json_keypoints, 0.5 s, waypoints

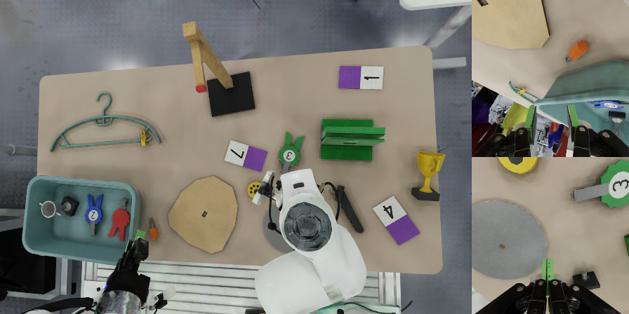R 388 -237 62, 0 0 -100, 87 -49 0, 0. L 292 190 129, 61 21 -77, -64 70 -32, 41. Camera 467 -210 860, 5 19 -98, 1 -98 -19
{"right": {"points": [387.7, -236.5, 181.9, 379.2, -232.0, 61.9, 396.6, -241.9, 62.0]}, "left": {"points": [219.5, 165.4, 221.3, 272.8, 211.9, 119.6, 312.0, 168.8, 139.0]}}

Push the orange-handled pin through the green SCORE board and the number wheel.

{"right": {"points": [387.6, -236.6, 181.8, 379.0, -232.1, 61.8, 396.4, -242.0, 61.8]}, "left": {"points": [179.3, 142.5, 165.9, 244.2, 211.6, 86.1, 265.6, 154.4, 77.8]}}
